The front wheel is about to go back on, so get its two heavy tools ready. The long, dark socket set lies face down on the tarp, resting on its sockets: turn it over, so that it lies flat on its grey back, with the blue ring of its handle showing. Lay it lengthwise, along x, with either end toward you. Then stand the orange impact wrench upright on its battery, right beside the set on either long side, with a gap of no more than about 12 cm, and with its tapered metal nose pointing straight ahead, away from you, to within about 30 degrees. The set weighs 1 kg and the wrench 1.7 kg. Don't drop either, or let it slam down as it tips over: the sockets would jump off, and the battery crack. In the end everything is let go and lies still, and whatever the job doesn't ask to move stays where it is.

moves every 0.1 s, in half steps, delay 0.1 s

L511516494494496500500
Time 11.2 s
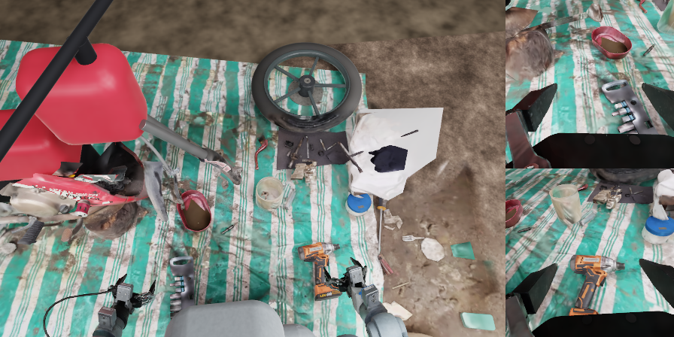C563 R564819321474561575595502532101e597728187 L397817310515560578598500481102e399735167

L520532486489492500500
L549564474478486500500
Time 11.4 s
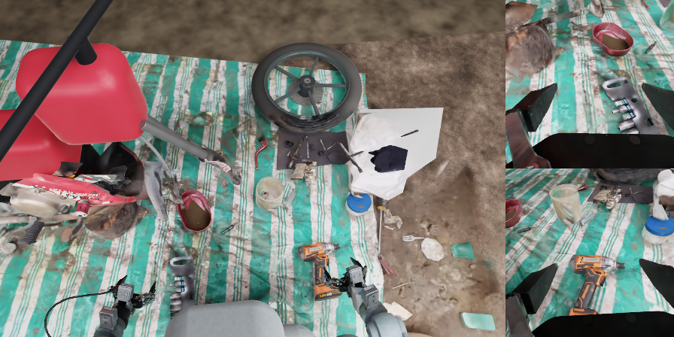C563 R564819321474561575595502532101e597728187 L398820309513563577599500483102e400735167

L566592461468480499500
L587604458465478497500
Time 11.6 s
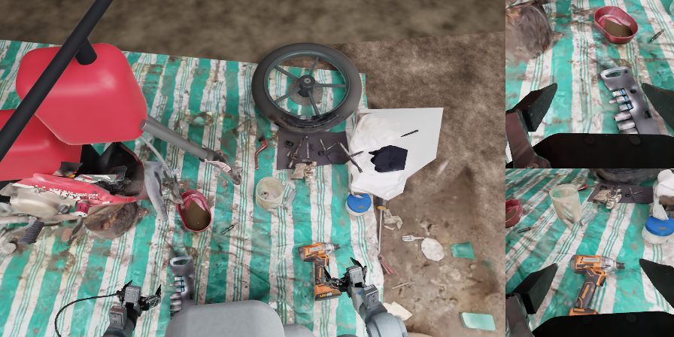C563 R564819321474561575595502532101e597728187 L401828305508570571599499490102e404738167

L584606459464476499500
L585604462467476498500
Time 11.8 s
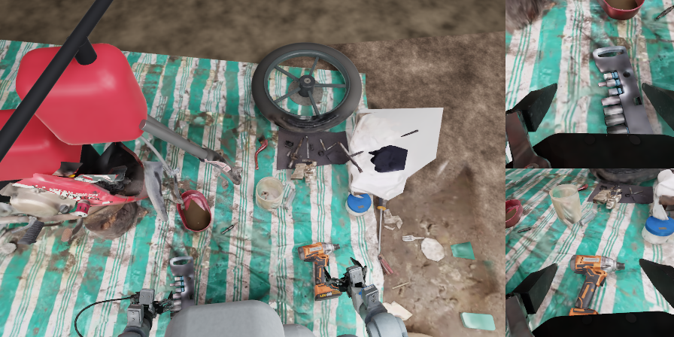C563 R563819321474561575595502532101e597728187 L411842299500581558600499501102e413745169

L582606461467476498500e562562539
L555596474477486500500e521546540
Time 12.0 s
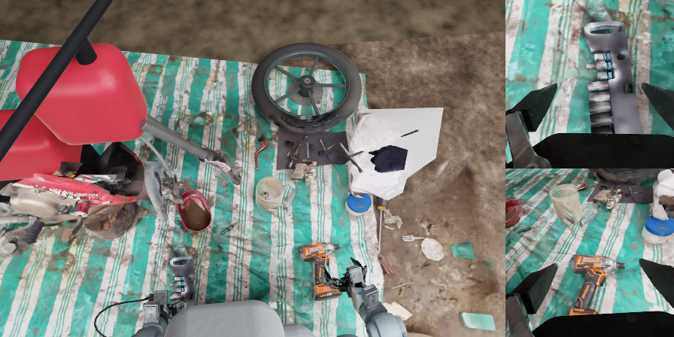C563 R563819321474561575595502532101e597728187 L416850296497586551600499508102e418750172

L533586487487496499500
L509564493494498500500
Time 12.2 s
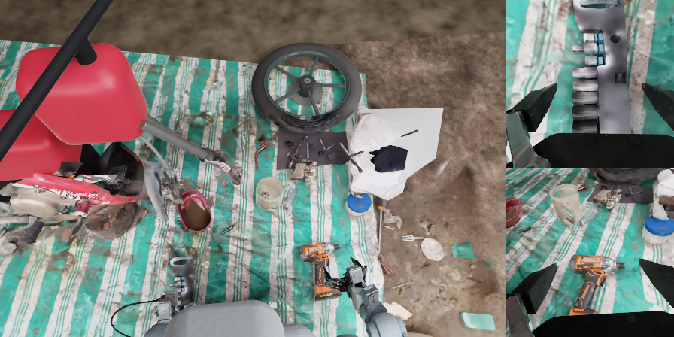C563 R563819321474561575595502532101e597728187 L421859294495589545599499512102e421754175

L504542495e471510521
L500518500e467502513
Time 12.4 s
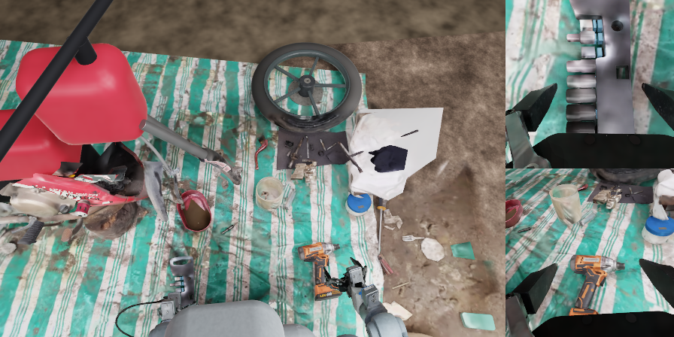C563 R563819321474561575595502532101e597728187 L422865293495590543599499513102e419756178

L499508497
L504502500
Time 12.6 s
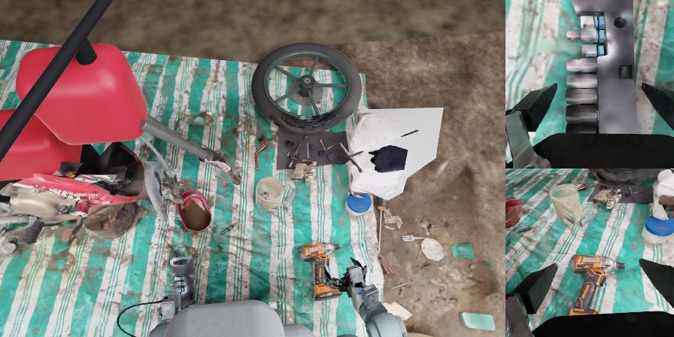C563 R563819321474561575595502532101e597728187 L422866293495590543599499513102e417757179

hold
hold
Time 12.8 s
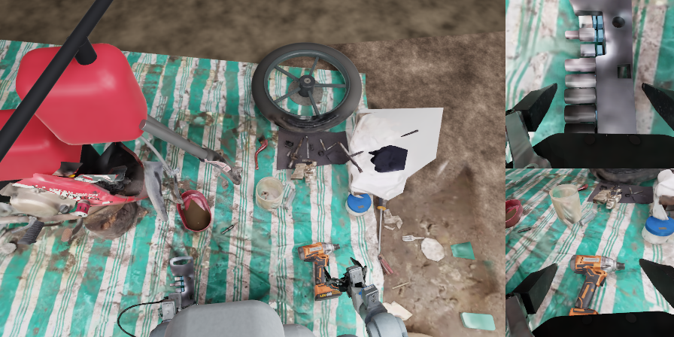C563 R563819321474561575595502532101e597728187 L422866293495590543599499513102e417757179

L503508499
L503512499
L503512499e475500510
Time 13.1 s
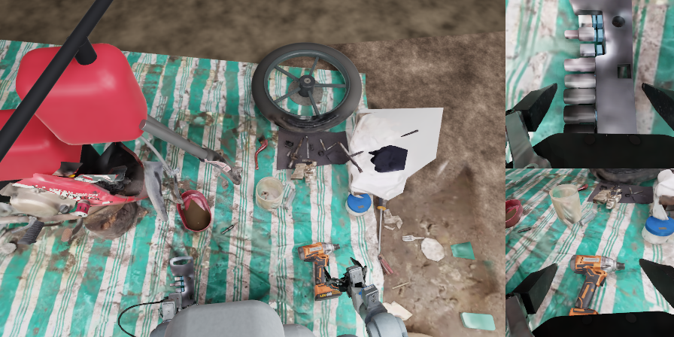C563 R563819321474561575595502532101e597728187 L422867293495590543599499513102e416757179

L503512499e465500512
L498514499
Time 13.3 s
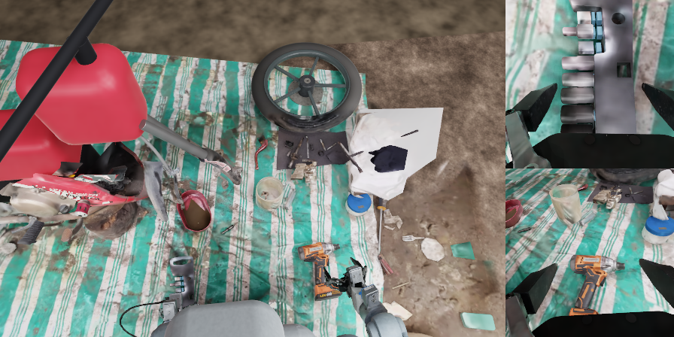C563 R563819321474561575595502532101e597728187 L423868293495590543599499513102e415757180

L501514498
L501512498
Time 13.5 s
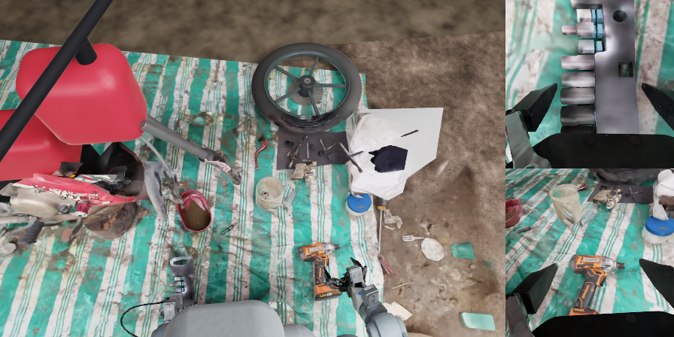C563 R563819321474561575595502532101e597728187 L423870293495590543599499513102e413757181

L500514500e476500512
L500512500e472500513
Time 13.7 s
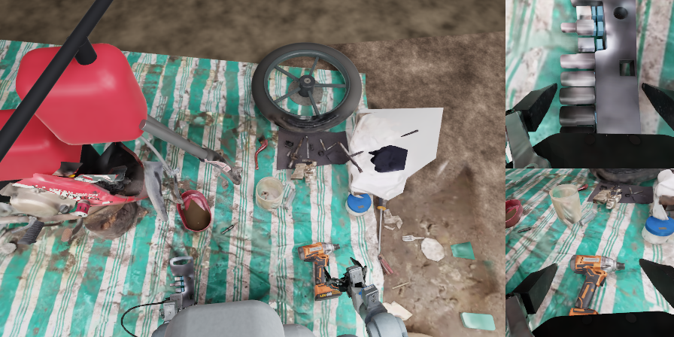C563 R563819321474561575595502532101e597728187 L423871293495590543599499513102e411757182

L498512499
L503514499
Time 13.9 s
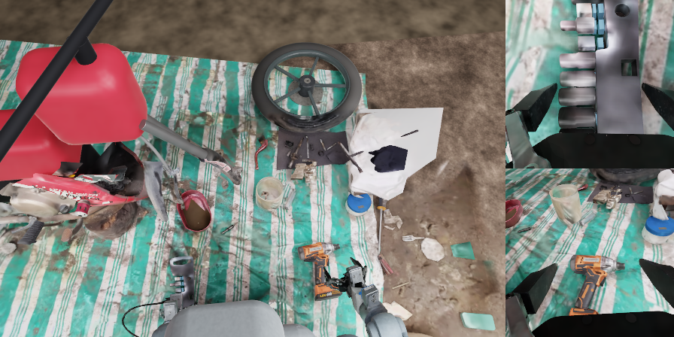C563 R563819321474561575595502532101e597728187 L423872293495590543599499513102e410757183

L501514498
L500506500
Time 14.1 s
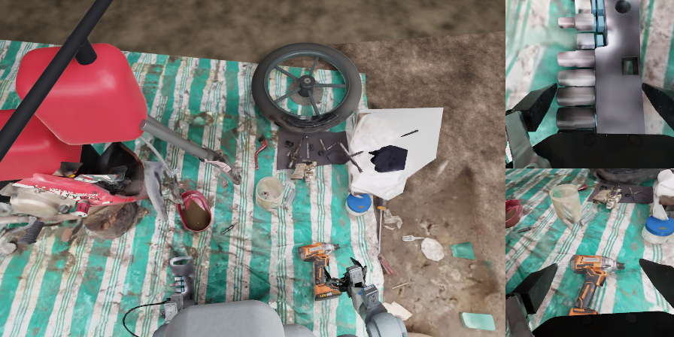C563 R563819321474561575595502532101e597728187 L423873293495590543599499513102e410757183

Le488498504
Le488498504
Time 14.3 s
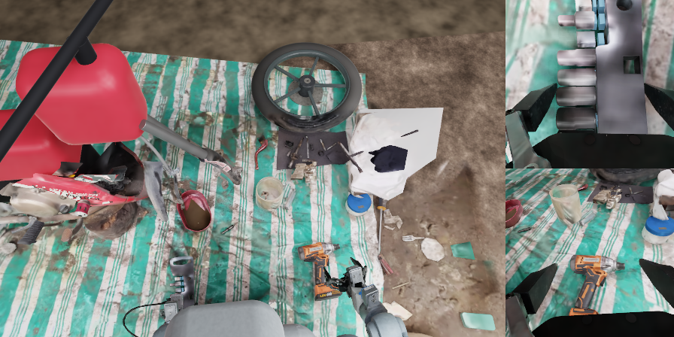C563 R563819321474561575595502532101e597728187 L423874293495590543599499513102e409758184

hold
hold
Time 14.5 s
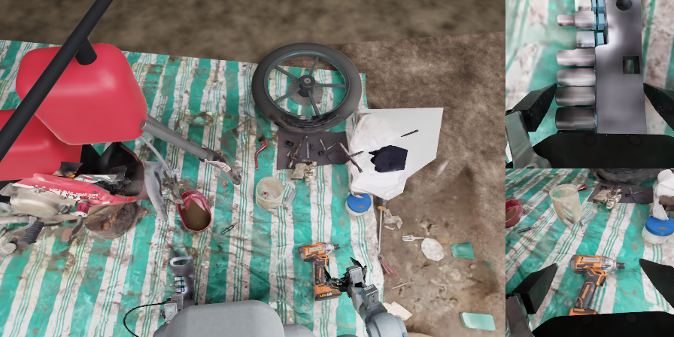C563 R563819321474561575595502532101e597728187 L423874293495590543599499513102e408757184

hold
hold
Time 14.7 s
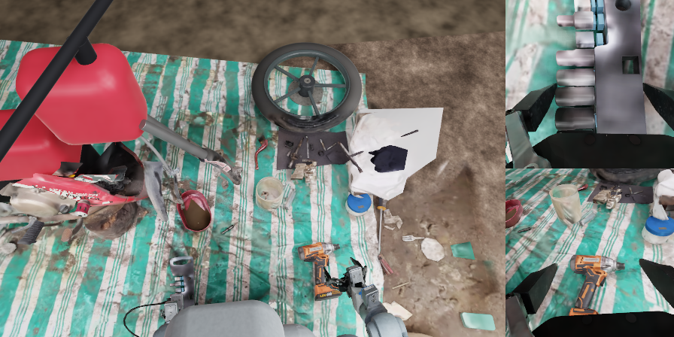C563 R563819321474561575595502532101e597728187 L423874293495590543599499513102e408757184

hold
L500500500500500500460
L500500500500500500460
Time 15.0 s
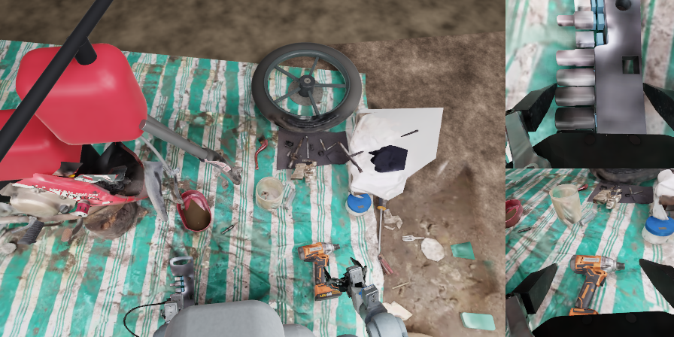C563 R563819321474561575595502532101e597728187 L422874293495590543599499513094e408758184

L502500501500500500460
L502500501500500500460
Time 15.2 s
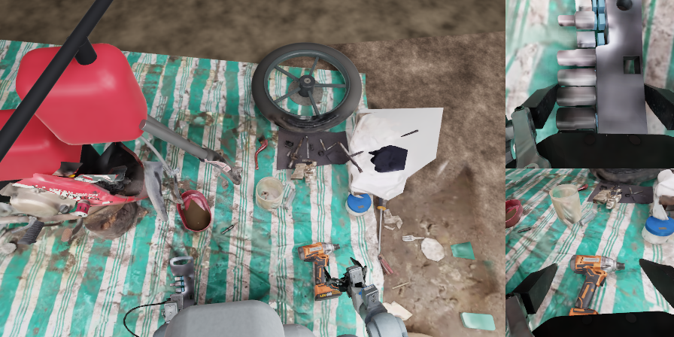C563 R563819321474561575595502532101e597728187 L422874293495590543599500513094e408758184

L500500500500500500460
L500488500
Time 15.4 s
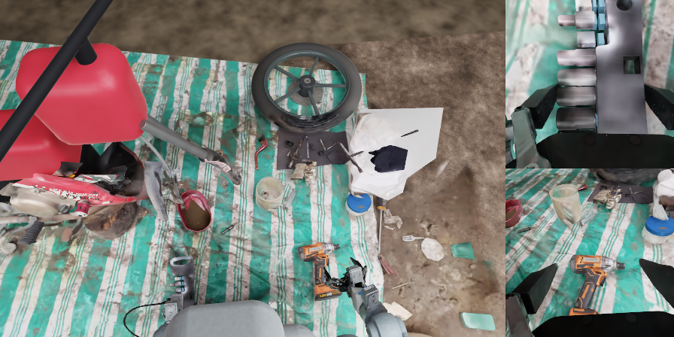C563 R563819321474561575595502532101e597728187 L422874293495590543599500513094e408757184

L500476500
R482502502495500509500 L499444502
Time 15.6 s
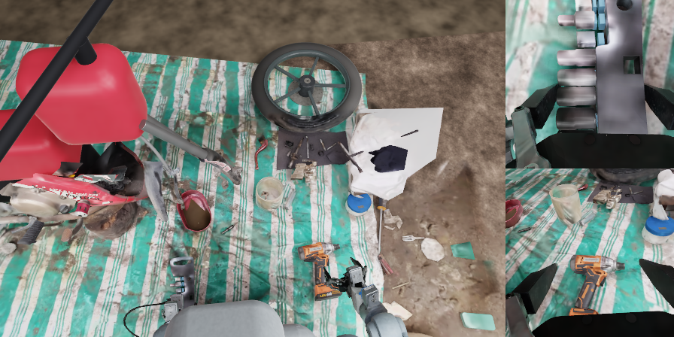C563 R563819321474561575595502532101e597728187 L423873292495591542599499513094e408757183

R463506501490500515500 L495414513
R423508505481500533500 L510402530506498485490e458468486
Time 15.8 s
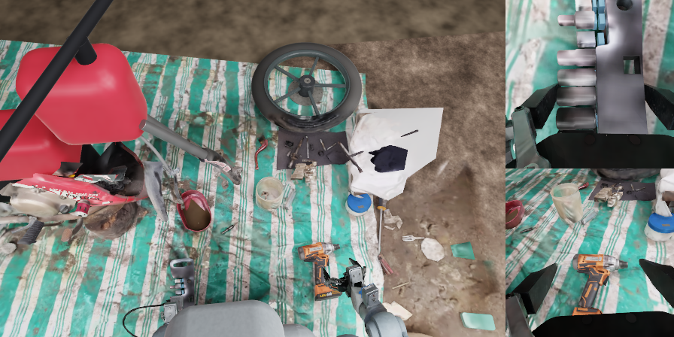C563 R561820321471562572595508531101e597730188 L423866290495591540599500513094e406754181

R392512508473500548500 L528404539506494468490e446468496
R377512513471500553500 L538422547506494455490
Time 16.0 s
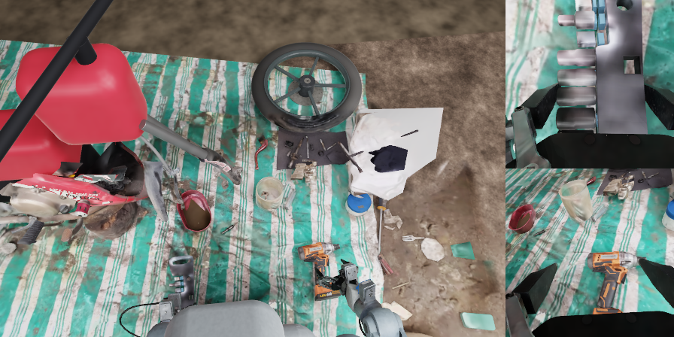C563 R550821321460563566592528529101e596734191 L427858292505591541598488515094e402752180

R378518511468500554500 L548440553507492443490
R375520508468500554500 L549452551504490439490e453492529
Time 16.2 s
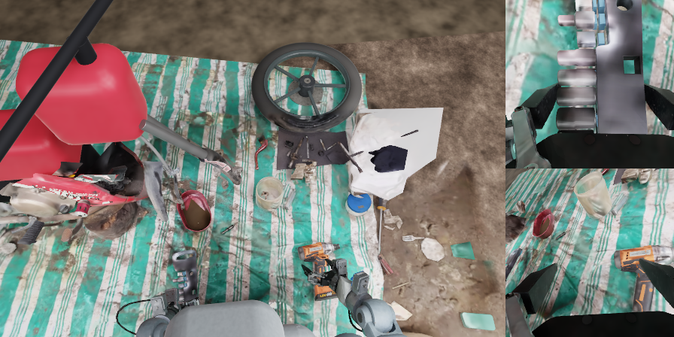C563 R537823322447561559584549524101e595741195 L434853296524587542592466517094e398750182

R376520510468502554500 L542456552503488441490e446496539
R375520508466502555500e486560565 L544458553503490441490
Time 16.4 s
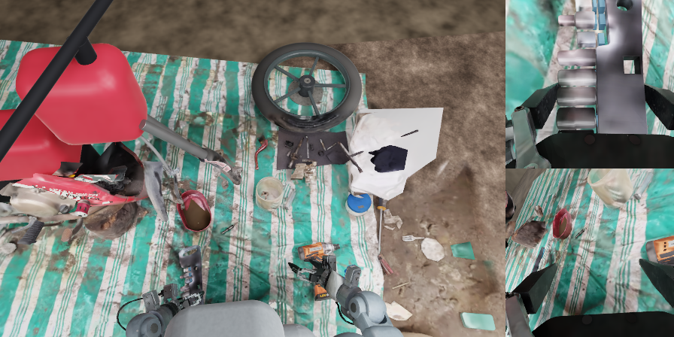C563 R524824323436556552572567517101e592748201 L439849300541580543582447521094e394750185

R377520508466502555500e489554573 L552458550503490437490
R380526505467498552500 L550460549503490437490e471514547
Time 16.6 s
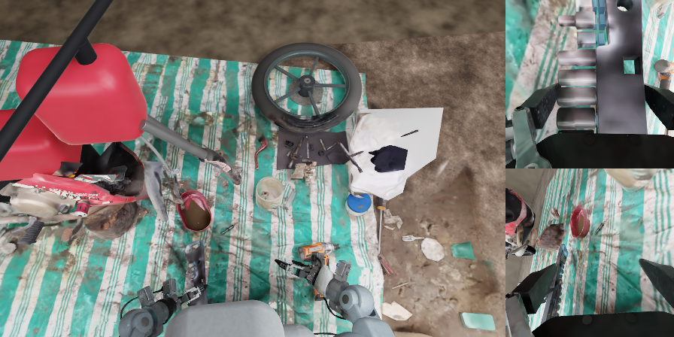C563 R514825324428549548560579510101e590753205 L444846303553572545571433523094e392750187

R376526506467500554500 L547460550502488439490e470516555
R379524507467502554500e454558570 L550462547502490439490
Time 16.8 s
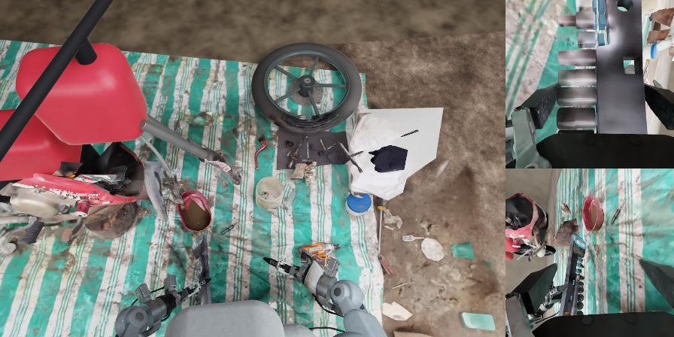C563 R499827324417537541539592497101e585760213 L451841309569554548548416525094e389753193

R384524507467502554500e458550576 L556460545501492436490
R404528504472498541500 L556460545501490436490e508538563
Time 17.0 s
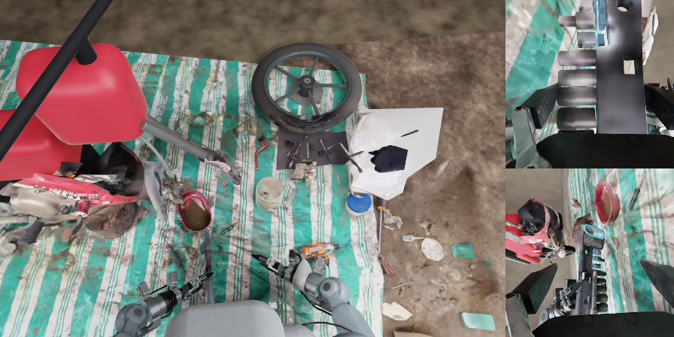C563 R487828326411524539520597486101e580765220 L457837313578537550527408527094e390756198

R418524501476498534500 L552458548501488436490e508536569
R449514504485500522500 L560474534501494458490
